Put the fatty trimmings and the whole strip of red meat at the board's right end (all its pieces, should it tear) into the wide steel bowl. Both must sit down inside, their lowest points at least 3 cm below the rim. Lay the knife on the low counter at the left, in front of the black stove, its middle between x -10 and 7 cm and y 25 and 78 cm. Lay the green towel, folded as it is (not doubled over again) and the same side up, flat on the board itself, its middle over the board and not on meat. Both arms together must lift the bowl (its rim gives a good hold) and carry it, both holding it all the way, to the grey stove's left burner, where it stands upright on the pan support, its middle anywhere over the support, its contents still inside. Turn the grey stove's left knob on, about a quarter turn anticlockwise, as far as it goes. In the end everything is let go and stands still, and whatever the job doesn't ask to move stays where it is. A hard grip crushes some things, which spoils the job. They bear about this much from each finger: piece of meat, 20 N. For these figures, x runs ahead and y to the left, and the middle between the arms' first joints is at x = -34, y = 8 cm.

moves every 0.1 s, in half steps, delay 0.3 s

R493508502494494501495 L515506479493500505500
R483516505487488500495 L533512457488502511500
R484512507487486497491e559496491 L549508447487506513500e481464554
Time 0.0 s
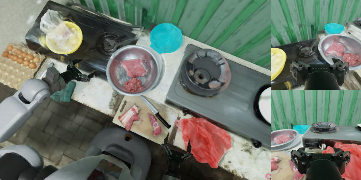C577 R558707241530531590595501468102e509648094 L443703329552559562575502434102e346652213

R482510509487484497491e563498492 L547510445487504513500e469432583
R480512509486484499491 L541516443486504514500
R482510509487486500491 L544516440487506513500
R482510509488486498491 L544512446487506513500e500450601
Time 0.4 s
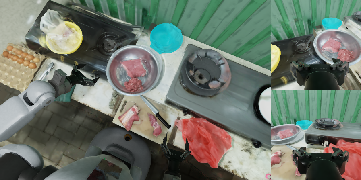C577 R555711242523539589597498476094e515648093 L449706321547568556575502434102e344649220

R482512509488486498491 L544512446486504514500e510446617
R482512509486484499491 L540510450489504514500
R482512509486484499491 L541512446487506513500
R484508510488486498491 L544512446487504513500e543516587
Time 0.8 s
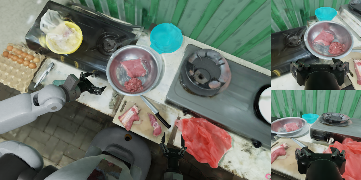C577 R551714243514548586599496486082e523649093 L457710309541578547574502433102e343639239

R482510509488486498491 L543510450489504514500e550520587
R481512510487484500491 L543512447487504513500
R481512510487484500491 L545512449487506513500
R481510510488486498492 L543512450487504513500e572548564
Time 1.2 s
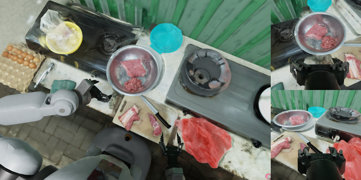C577 R547718244505558582600495498070e532652095 L465713298533586538573502431102e350640258

R480512509488486498495 L542512454487502513500
R481512510486484499500e567518529 L543516450486504511500
R482512509486484499500e573516534 L544516453487504513500
R484512510488484498500 L539522455487502513500e584470587
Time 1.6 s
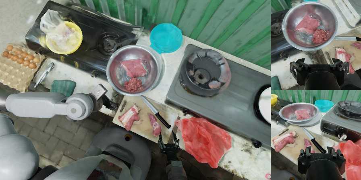C577 R543722245497566575600495509059e541656099 L473716286525593528571502429102e364648272

R481514508488486498500 L536524459490502512500
R484516507486486499500 L533532460492502509500
R482518506486484499500e687434593 L534536461495502506500
R490520502485482493500 L529538464496500505500e560500528
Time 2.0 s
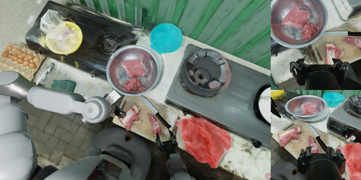C577 R540724246490573568598496519058e552660105 L481719277518597518569501428102e380652284

R490516502488486496500 L523534472496500505500e551494523
R495510506493488496500 L516528480
R500508503497494497500 L510516490
R500506503497496497500 L509514489e526480519
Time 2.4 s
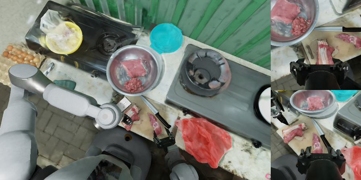C577 R536728247484579559596499528058e583651120 L488726268513598513569500427102e394651292

R494508501494496501500e532484537 L510516485499500502500e534470525
R500506503496496499500e531482535 L509512489
R503506503497496497500 L506512492499500502500
R500504503497496497500 L508510494e527476517
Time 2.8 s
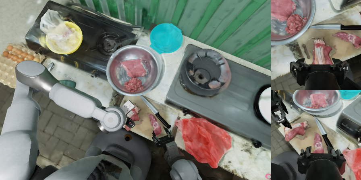C577 R534729247481582555594499533058e591647129 L490730264512599511569500427102e399650294

R497504503497496500500e518490525 L508512491499500502500e534466522
R499504502497496500500 L508508496
R502504501 L505510494499500502500
Re510494516 L504506495e518482510
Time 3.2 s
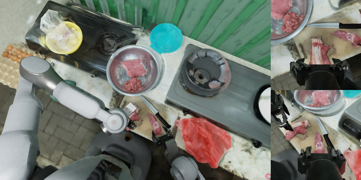C577 R533730248480583551593500537058e595645134 L492733261511599510569500427102e405647298

Re510494516 L501504498e515480510
R504502501 L502498504
hold
hold
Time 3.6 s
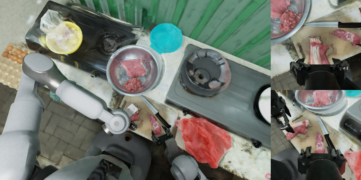C577 R533731248479584550593501538058e597644137 L493734260510599510568500427102e408644300

hold
hold
hold
hold
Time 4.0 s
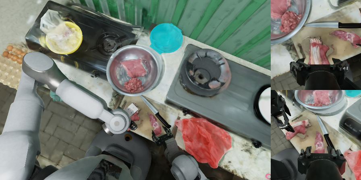C577 R533731248479584550593500538057e598643137 L493734261510599510568500427102e409642300

hold
R499504504 L502506501
R496508507 L502510501
R494510511 L502512501e517478511
R495510509e509504523 L501510498499502502500e523470513
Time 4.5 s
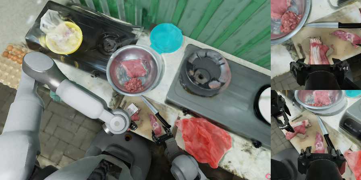C577 R533731248479584550593500538057e598643138 L493734261510599510568500427102e409642300

R497510510e511500527 L503508505
R500510510 L503510503
R497510510 L502512501e515484507
R495508509 L501512498e516478508
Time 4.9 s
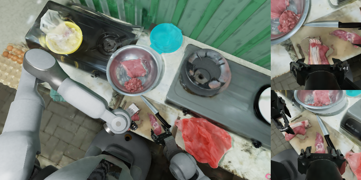C577 R532733250479584550593501537057e598645140 L493736261510599510568500427102e412639302

R495508509e508504525 L502508504503502500500
R494510511e510500529 L502510501
R497510510 L503510500
R495508509 L501510498e513486506
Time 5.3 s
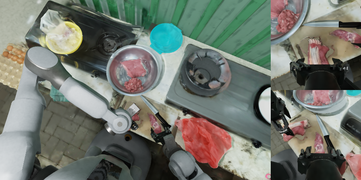C577 R532735252479584550593500538057e598647142 L494738261510599509568500426102e414637303

R495510506 L500512500e513484506
R496514505e508500522 L502514504
R497512503e511494524 L500514503
R502512501 L498514499
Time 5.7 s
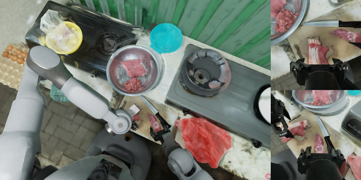C577 R531737253479584550593500538057e599647146 L494740261510599510567501426102e416636303

R502514501 L498516499
R500514500 L500514497e509494502
R496512499 L500514497e510494503
R496514499e508496519 L500514503
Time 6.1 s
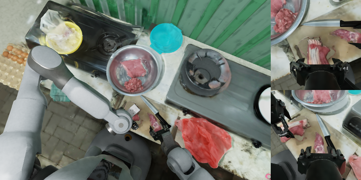C577 R531739254479584550593500538057e601647149 L495742261510599510567501426102e417635303

R496514499e509494523 L500514503
R500512500 L498514499
R500514500 L498516499
R497512500 L498514499
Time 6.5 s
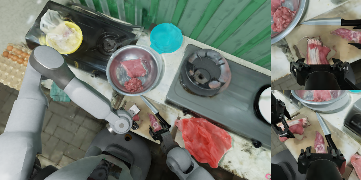C577 R531742254479584550593501538057e601647150 L495745261510599510567501426102e419635304

R500500500 L500500500
R500500500500500500500 L500500500500500500500
R500500500 L500500500
R498500499
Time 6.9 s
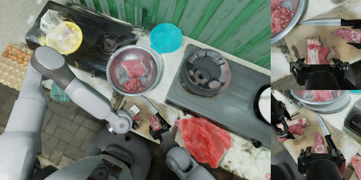C577 R531743255479583551593500538057e601647152 L495746261511599510567501426102e419636303

hold
R498500499498500499495 L498496499499500502495
R497502500496500499495 L498496499499500502495
R496504502496498499491 L502500504499500502491
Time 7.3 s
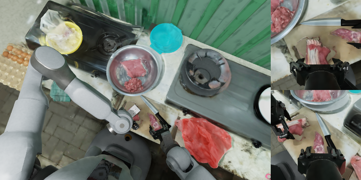C577 R531743255479583551593500537057e601647152 L496746261511599511567501426102e419636303

R499504502498498499491 L502500504500500500491
R500504500500500500491 L502502504500500500491
R501504498500500500491 L499502504502500501491
R501506496498500499491 L496504505502500501491
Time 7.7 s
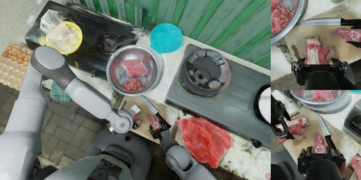C577 R530743256479584550593500538050e601648153 L495745261510599509567500426095e419636304

R501506496498500499491 L496504505502500501491
R501504496498500499491 L495506506502500501491
R504506495498500499491 L495506506502498501491
R500500500500500500495 L500500500500500500491
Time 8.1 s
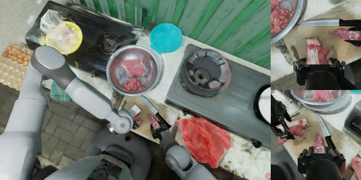C577 R530743256479584550592500538040e601648153 L496745260511599509566500425088e420635304

R500500500500500500495 L500500500500500500491
R500500500500500500495 L499500502500500500491
R500500500500500500506 L497498500500500500491
L497498500500500500491
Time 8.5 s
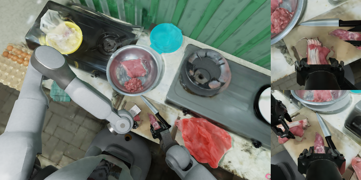C577 R530743256479584550592500538038e601648153 L496744261511599510567500425081e420635304

L497500500500500500491
L499500502500500500495
L499500502500500500495
L500500500500500500495
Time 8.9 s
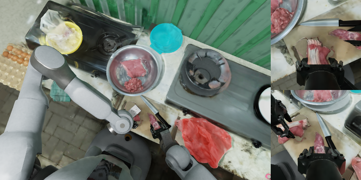C577 R530743256479584550592500538038e601648153 L496744260511599510566500425077e420635304

R500486500 L497480500500500500506
R500470500 L494462501
R499454502 L496440502
R498448506 L493428499
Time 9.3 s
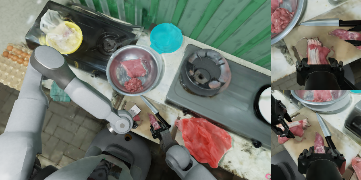C577 R530743256479584550592500538038e601648153 L496744260511599510567500425077e419634304

R498440506e515466504 L498416499
R498432506e516462505 L501412498
R496454505 L506446499
R495480503 L506482499e503484503
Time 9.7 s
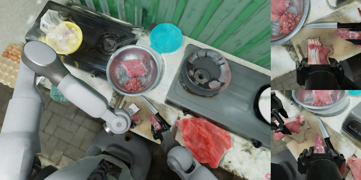C577 R531735255479585549593501538038e602645152 L493732261510599509567500426078e416629305

R496494502
R499496502
R497496503
R497494503
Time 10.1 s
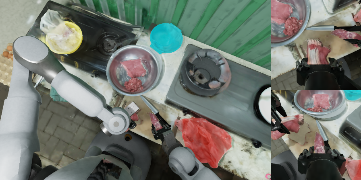C577 R530729256479584550592500538038e604641152 L494723261511599510567500425078e415623306

R497496500
hold
hold
hold
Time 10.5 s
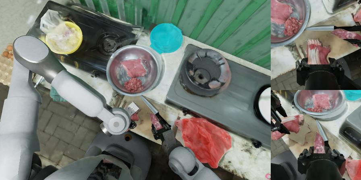C577 R530728256479584550592500538038e604640152 L494723261511599510566500425078e414623305

L484500520500514500500
L467498540500528500500
L454500556502532504500
L455498551500534503500
Re509484515 L457498553502532501500
Re510482519 L456500554502532501500e451432484
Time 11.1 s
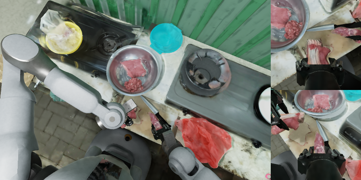C577 R530728256479584550592500538038e604640153 L490723265512599508555500416078e407619305

L455500551500534503500e495366491
L449498559502532504500
L448498561503532503500
L448500558502532504500e501414477
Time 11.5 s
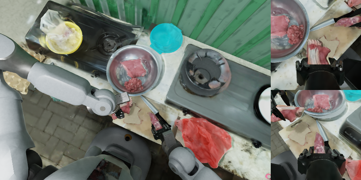C577 R530728256479584550592500538038e605638154 L483722273514599504534499406078e395611302

Re509482518 L450500555502532504500e499436479
Re509482518 L455498559503532503500
R488490524504502501500 L454500556502532501500
R471482546510506503500 L456498557502530501500
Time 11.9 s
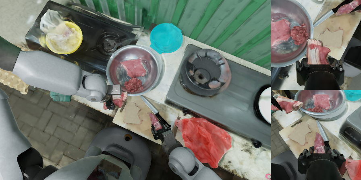C577 R530728256479584550592500538038e605638154 L474722284514599501508500400078e396587298

R458478558512504504500 L455498559500530503500e524446483
R459478557509504505500 L456498557502532501500e533444485
R477488535506502502500e503504547 L469498542503518503500
R477488535507502504500e504500549 L468500536502516501500
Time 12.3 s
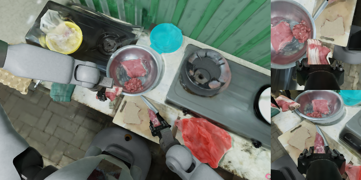C577 R527725262480581555593499536038e606640160 L464721295514599498479500402078e394579294

R474484548509504502500 L465500546502530501500
R478488534506502502500 L471500538503516503500e508488496
R475492537506504502500 L474498538502516501500
R471492548509506502500e492514563 L466498545500530500500
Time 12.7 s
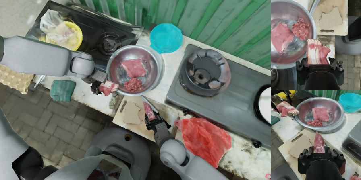C577 R520722271479577560594500533038e605644169 L458721303513599495460501409078e397572292

R457490556506504502500e489516584 L455498561503532503500
R463496555 L455498561502532501500
R460500558497502497500 L474498538502524501500e494506501
R463504558495504496500 L490500518502514501500e496506502
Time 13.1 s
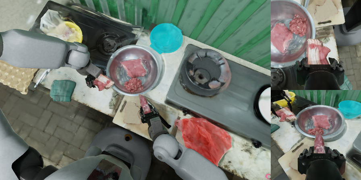C577 R514719280479573565596501529038e603650179 L451721311511599493443501418078e398571291

R461504561495502496500e472498604 L504502501500512500500
R462508559494502495500e471484605 L502502504500512500500
R468508562495502493500 L503500503500514500500
R466510557495502493500 L502502504502514501500
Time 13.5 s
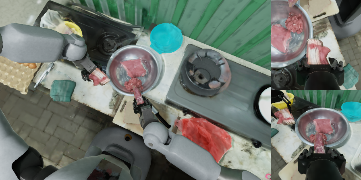C577 R507719289481575564596501527038e598656193 L447720317509599492430501428078e398571291

R468510559495502493500e462476591 L503502503502514501500
R465508559495502493500e460462594 L504502501500514500500
R473508561496504492500 L503502503500514500500
R472512560495504493500 L502502504500514500500
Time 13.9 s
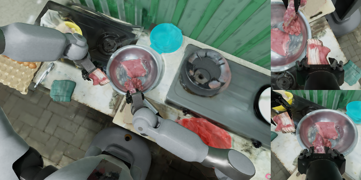C577 R496720302483578560597503525038e589657212 L448720317508599492423501437078e400570292

R475520559494504492500e453466573 L503500503500514500500
R479524560496504492500e453460573 L503500503500514500500
R498516540499500492500 L502502501500508500500
R510526529499500492500 L500502503502506501500
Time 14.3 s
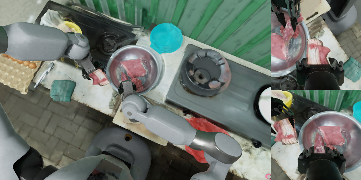C577 R487722313485581556597503522038e579655227 L448720317507599491416501445078e402570292

R510534532501500493500 L500502503502508501500
R504536529501500493500e482474529 L504502501500508500500e496506502
R512524517501500493500e491466526 Le493508502
R515518517502500494500 L502502501498504499500
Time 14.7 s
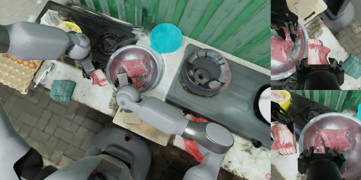C577 R483726321486582555598503521038e573652235 L448720318506599491413501451078e403570292

R517522517502500494500
R517524514501500493500 L500502503500504500500
R514520511501500493500
R514516511501500493500e495478516 L502502501500504500500
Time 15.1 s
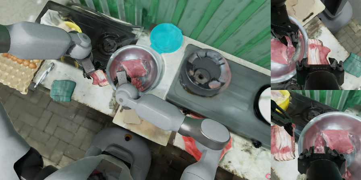C577 R482730324485582555598503521038e570651237 L449720318505599490411500455078e403571293

R514516511501500493500e495476516
R514514511502498494500 L500500503501502498500
R515512510 L500500503503502500500
R516510505501500493500
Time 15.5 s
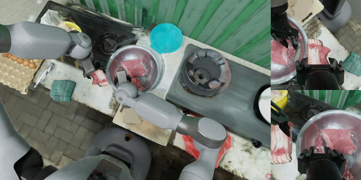C577 R482734326486583555598503521038e568651238 L449720318505599490409500457078e403571293

R516506505501500493500
R515502504
R516502503
R516502503
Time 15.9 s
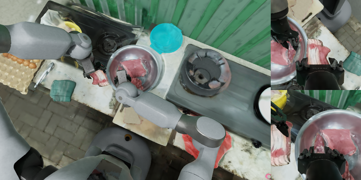C577 R482735327486582555598502521038e568651239 L449720318505599490409501458078e403571293

R516502503
R512500504
R506498505
R505500504
R503500503
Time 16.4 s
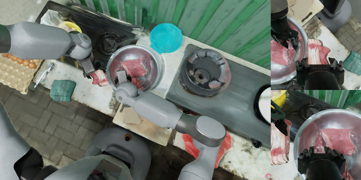C577 R483736326487583555598501521038e567650240 L449720318505599491409501458078e403571293

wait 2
R500516503 L500500500500506500500
R501532506 L503500500499512502500
R499526502500500500516 L504500498497514500500
R498512499500500500516 L504502501500516500500
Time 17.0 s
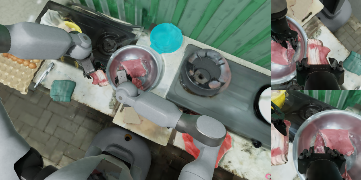C577 R483736327488582555598500521038e567649240 L449720318505599491409501459078e403571293

R497502497499500502511 L503502500500514500500
L505502497498514499500
R503476484 L506502499498514499500
R507450469 L506502499500514500500
